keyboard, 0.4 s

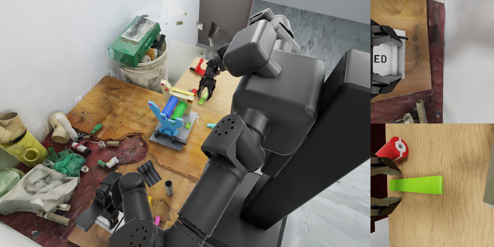R 108 1040 927, -24 87 -43, 87 -1 -50, 47. L -310 919 196, -29 90 -33, -88 -11 47, 60. Camera 1028, 0 82 58, 100 0 0

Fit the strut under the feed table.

R> d1 w1 x47 L> d26 r20 w26 i3 e16 x42
